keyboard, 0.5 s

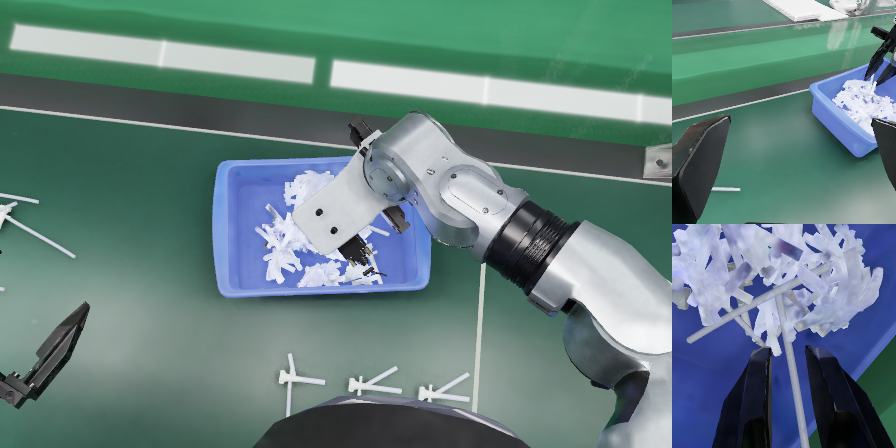R 24 641 203, -21 96 16, -61 -26 75, 17. L -236 515 79, 50 25 83, 86 -2 -51, 82. Camera 686, 0 97 25, 100 0 0

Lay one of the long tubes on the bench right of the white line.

R> a1 e1 x17
